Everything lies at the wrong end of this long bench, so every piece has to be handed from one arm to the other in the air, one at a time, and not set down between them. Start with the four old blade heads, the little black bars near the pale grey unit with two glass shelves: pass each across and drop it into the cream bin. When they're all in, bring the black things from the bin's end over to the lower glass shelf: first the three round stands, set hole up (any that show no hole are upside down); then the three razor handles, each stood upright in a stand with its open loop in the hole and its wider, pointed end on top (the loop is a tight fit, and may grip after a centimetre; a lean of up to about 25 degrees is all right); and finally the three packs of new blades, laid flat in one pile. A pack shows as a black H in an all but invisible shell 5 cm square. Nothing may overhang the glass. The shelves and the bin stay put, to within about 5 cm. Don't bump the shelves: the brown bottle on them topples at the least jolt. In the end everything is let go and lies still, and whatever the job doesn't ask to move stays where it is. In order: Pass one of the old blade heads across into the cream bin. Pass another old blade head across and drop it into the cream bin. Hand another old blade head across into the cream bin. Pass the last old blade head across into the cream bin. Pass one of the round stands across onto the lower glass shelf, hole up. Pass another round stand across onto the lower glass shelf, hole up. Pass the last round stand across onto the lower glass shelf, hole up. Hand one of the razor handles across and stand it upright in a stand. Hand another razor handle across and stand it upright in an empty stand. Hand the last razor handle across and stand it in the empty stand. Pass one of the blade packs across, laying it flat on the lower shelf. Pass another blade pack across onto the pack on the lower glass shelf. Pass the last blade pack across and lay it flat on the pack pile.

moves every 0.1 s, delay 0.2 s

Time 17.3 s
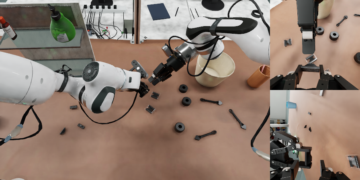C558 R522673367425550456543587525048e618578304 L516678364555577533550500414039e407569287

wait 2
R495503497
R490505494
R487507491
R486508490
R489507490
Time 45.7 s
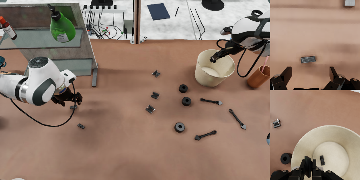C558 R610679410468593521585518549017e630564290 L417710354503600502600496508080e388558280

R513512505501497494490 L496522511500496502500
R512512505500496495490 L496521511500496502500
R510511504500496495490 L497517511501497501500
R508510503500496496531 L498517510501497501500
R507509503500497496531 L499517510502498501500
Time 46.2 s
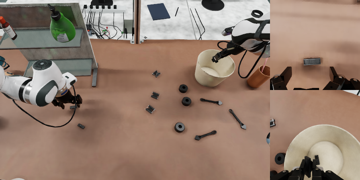C558 R613679412471593523586515549017e630564290 L415716353501600499599499512080e390561284

R506509502499497496531 L499518510502498501500
R506509502499497496521 L500517510502498501500
R506509502499497496509 L500514509
R506509502499497496500 L501512509
R506509502499497496500 L501510509
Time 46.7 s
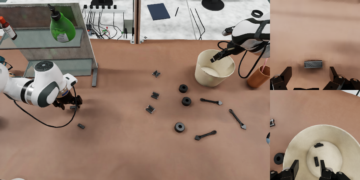C558 R613679412471593523586514549048e630564290 L414719354500600498599500514080e391562286

R506509502499497496500 L501509509
R505509502499497497500 L501509509
R502506503 L501509509
R500503504 L501509507
R498500505 L501507505
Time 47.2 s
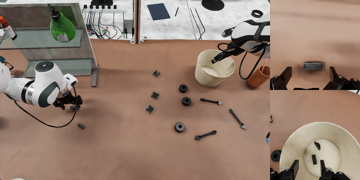C558 R615681411474594522585512551048e630564291 L414720354500600499599500514080e392563287

R497499505 L501504503
R497498505 L501501502
R497498505
R498498505
R498498505
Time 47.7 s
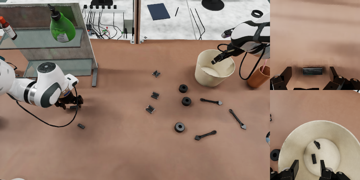C558 R615682411474594521585512551048e631565291 L414722356499600500599501515080e393564289

R498498505
R498498505
R498499505
R498499504
R499500503
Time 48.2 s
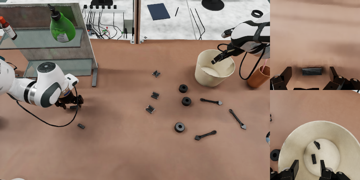C558 R615682411474594521585512551048e631565291 L414722356500600500599500515080e393564289

R499501502
R499501502
R499501502
hold
hold
hold
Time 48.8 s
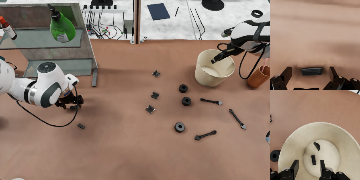C558 R615682412474594522585512552048e631565292 L414722356500600500599500515080e393564289

hold
hold
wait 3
R495498496498500501500 L502498498500498500460
R490496494497500502500 L503497498500496500460
R481493489495500504500 L503497498500496500460
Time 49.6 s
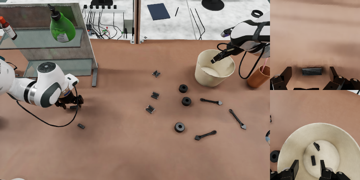C558 R615682413474594522585512552048e631565292 L414722356500600500599500515080e393564289

R474489486493499506500 L503498498500498500460
R468486482492499508500 L503498497500499500460
R464483480491499509500 L503499497499500500461
R462482479491500510500 L504489497500502499461
R460480477491500511500 L505479497501503498461
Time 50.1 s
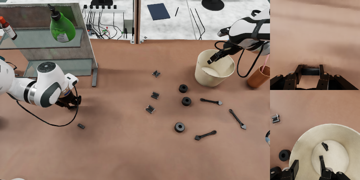C558 R608681409470594515583518553048e630565292 L414722356500600500598500518040e393564288

R461480478492500511500 L514467498502508497490
R463480479492500511500 L521459497503511496490
R468482482493501510500 L523460494503513496490
R469483483494501510500 L528462493504515495490
R469484483494501510500 L532467492504516495490
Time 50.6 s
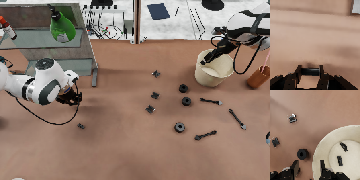C558 R596677403462592504579530553048e630565291 L419714359503600504599497513040e391561284

R469484483493501510500 L535471492504517495490
R468484482493501510500 L538473494505517495490
R468484483493501510500 L540473495505517494490
R468484484493501510500 L540473496505517494490
R467485484493501510500 L542472498506517493490
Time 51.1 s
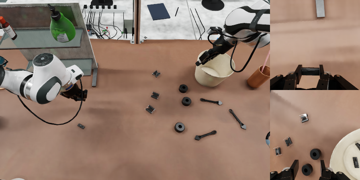C558 R587674399456590497576540551048e629565291 L431702359510599511599491495040e387557276

R467486484493501511500 L543472500506517493490
R467487485493501510500 L544472501506516493490
R466488485493501510500 L545472502506516493490
R465488485492501510500 L547472503507517493490
R466489487492501510500 L544474502506516494490
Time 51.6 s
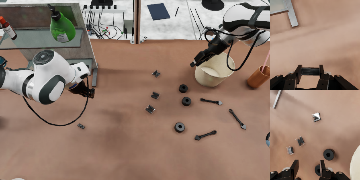C558 R578671394449586490573549549048e628565291 L445691359519597516595486474040e386555271

R463490486492500511500 L546477502506516494490
R459490485491500512500 L547478502506516494490
R455491483490500512500 L550482503507516494490
R453492482489500512500 L553485503508516494490
R452493482489500512500 L555491504509515494490
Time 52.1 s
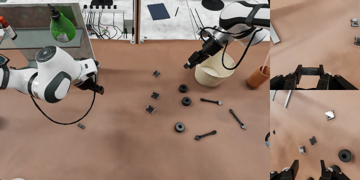C558 R567669388443580482567558546048e628566292 L459682360528594520588483455040e387554269

R452494483489500512500 L557497504509515495490
R452496483489500512500 L558503506509514496490
R452497483489500512500 L559508508508514496490
R451498483489500512500 L559510509509514496490
R451498482489499512500 L559511510509514496490
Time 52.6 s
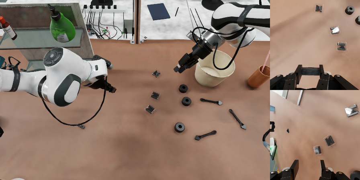C558 R553668381436571471560570540048e626568296 L476676360538589526577486438040e390555270

R451498482489499511500 L559511510509513496490
R451499482489500511500 L559511509509513497490
R452500483489500510500 L558510509509513497490
R455501484490500509500 L554510508508513497490
R463500488492501508500 L545510508507510498490
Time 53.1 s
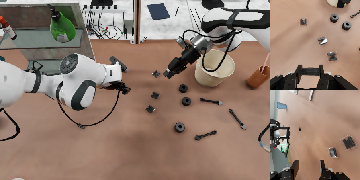C558 R539670374430560462551580533048e624573301 L494676362546584530566491425040e397559277

R468499491494501506500 L538510508506509498490
R473498492495502505500 L532510508505508499490
R476497493496502505500 L529510507505507499490
R477497493497502505500 L526509506504506499490
R479498495497502504500 L523510505504505500490
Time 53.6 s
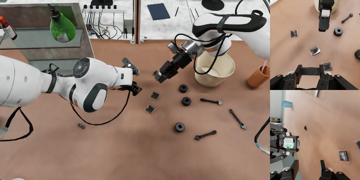C558 R530672370428554457546584528048e622577304 L506676363551580532558495419040e402564281

R482498496498502504500 L519510504503504500490
R483498497498503503500 L518510504502504500490
R482499498498503503500 L517510504503504500490
R482499497498503503500 L518510505503505500490
R481500497498503503500 L519510504503505500490
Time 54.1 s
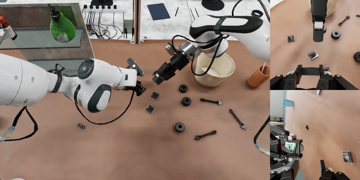C558 R527673368428553455545585527048e621577305 L512676364554578533554498416040e404566284

R483500499499503503500 L517511503502504500490
R484499500499504503500 L514511503501503500490
R486498501499504503500 L511511502
R487498502499504503500 L510510502
R487498501499503503500 L509510502
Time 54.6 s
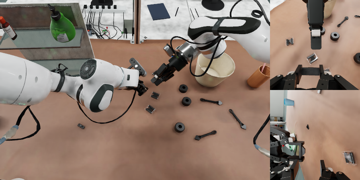C558 R525674367428552454544585527048e621578305 L514676364555577533552499415040e405567285

R487498501499503503500 L509510502
R487498501499503503500 L509510502
R487498501499503503500 L509510502
R487498501499503503500 L509510502
R489499501500503502500 L509509502
R493500501 L507507501
R498500501 L505504501
L502501500
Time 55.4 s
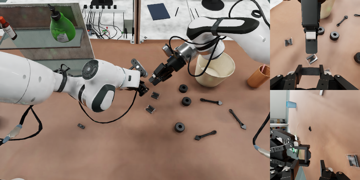C558 R522673367425550455543587525048e620578305 L516678365555577532550500414040e406568286

R502500502
R502500501 L500498499
hold
hold
hold
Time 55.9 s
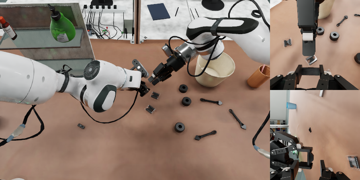C558 R522673368425549456543587524048e620578305 L517679365555577532550500413040e407569287

hold
hold
hold
hold
R502499499 L498499500
R502499499 L498499500
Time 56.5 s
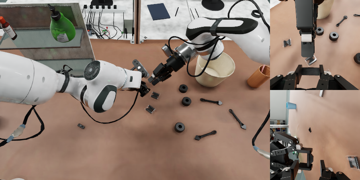C558 R521673368425550456543587524048e619578305 L517678365555577532550500413040e407569287

R496502496 L498499500
R491505492
R491505492
R490508490
R491509489
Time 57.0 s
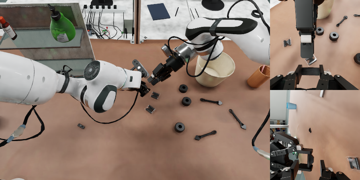C558 R520673367425550457543587525048e619578305 L517679365555577532550500413040e408569287

R492510490
R493509490
R493509491
R493508492
R492508492
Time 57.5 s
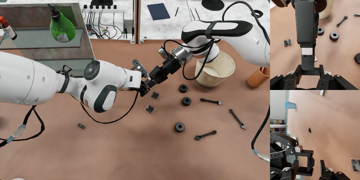C558 R517675365425550457544586525048e617578304 L517678365555577532550500414040e408569287

R493508492
R494507494
R496506495
R498504496
R498504497
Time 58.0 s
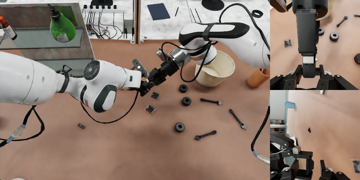C558 R515677363425551457544586526048e616578304 L517678365555577532550500414040e407569286

R498503497
R498503497
R498503497
R498503497
R498503497
R499503497
R500502498
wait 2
R502498501
